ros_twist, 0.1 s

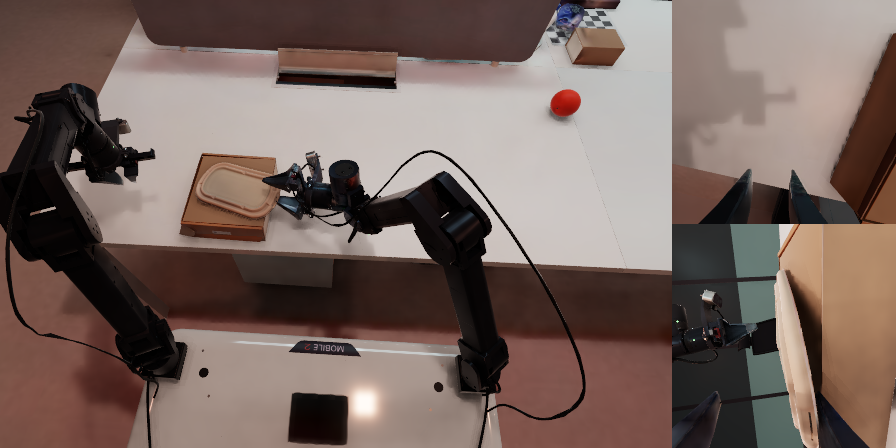R 359 129 100, 21 97 -15, -6 -14 -99, 62. L 355 447 120, 15 4 -99, 25 -97 0, 25. Camera -147 -23 828, 50 1 -86, 4 -100 2

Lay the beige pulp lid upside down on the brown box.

right_twist: {linear: {x: -0.001, y: 0.000, z: -0.024}, angular: {x: -0.03, y: -0.01, z: 0.02}}
right_gripper: {position: 0.075}
left_twist: {linear: {x: 0.000, y: 0.000, z: 0.000}, angular: {x: 0.00, y: 0.00, z: 0.00}}
left_gripper: {position: 0.026}
